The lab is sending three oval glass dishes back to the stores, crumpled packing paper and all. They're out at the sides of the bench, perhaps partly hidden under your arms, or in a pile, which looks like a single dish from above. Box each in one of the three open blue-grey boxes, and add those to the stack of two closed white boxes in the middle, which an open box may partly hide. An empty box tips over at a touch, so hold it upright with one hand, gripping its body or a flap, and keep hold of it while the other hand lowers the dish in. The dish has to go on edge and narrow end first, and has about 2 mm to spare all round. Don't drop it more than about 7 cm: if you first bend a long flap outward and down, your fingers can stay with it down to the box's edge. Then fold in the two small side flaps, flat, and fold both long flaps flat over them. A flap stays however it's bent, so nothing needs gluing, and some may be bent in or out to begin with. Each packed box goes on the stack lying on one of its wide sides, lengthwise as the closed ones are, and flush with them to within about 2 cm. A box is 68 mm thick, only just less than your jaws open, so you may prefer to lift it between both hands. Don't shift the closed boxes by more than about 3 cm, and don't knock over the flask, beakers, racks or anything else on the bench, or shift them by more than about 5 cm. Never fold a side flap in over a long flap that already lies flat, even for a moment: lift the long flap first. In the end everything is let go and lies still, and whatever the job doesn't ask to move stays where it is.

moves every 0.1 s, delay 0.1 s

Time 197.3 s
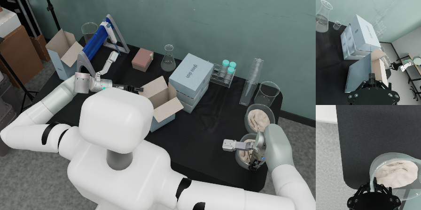C557 R606805369502600506530494595009e598702294 L487760440591537516540429442001e370745376

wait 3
R498487498501502505491
R497474496502504510491
R498465500504506512491
R499461507505507511491
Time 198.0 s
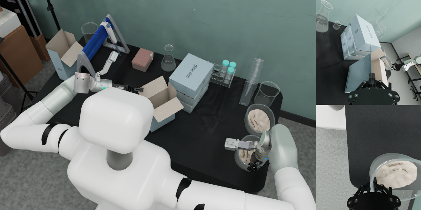C557 R603796366487599506536499593009e597702290 L487760440591537516540429442001e370745376

R491460515505507512491
R485460522506507514491
R479459529506507515491
R475458533505507515491
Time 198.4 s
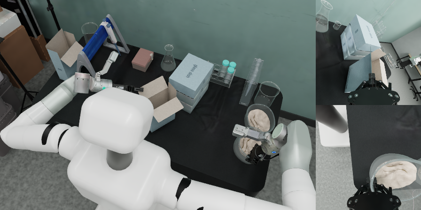C557 R596783372469594513545502589009e597701290 L487760440591537516540429442001e370745376

R472457535505507515491
R472458534505507515491
R472458534505506516491
R472458533505506516491
